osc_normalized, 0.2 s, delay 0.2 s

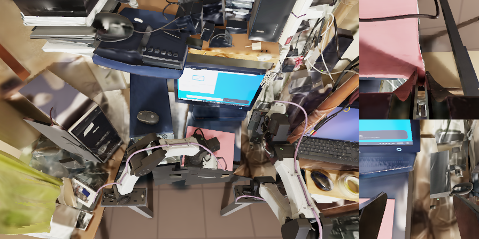R 284 -333 211, 90 -17 -40, -19 -98 -1, 86. L 147 12 18, -3 5 -100, -99 12 3, 9. Camera -169 40 1002, 51 0 -86, -2 -100 -1

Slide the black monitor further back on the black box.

[0.002, 0.001, 0.000, 0.002, -0.003, 0.002, -0.99, 0.001, 0.001, -0.002, 0.000, 0.000, 0.000, 1.00]
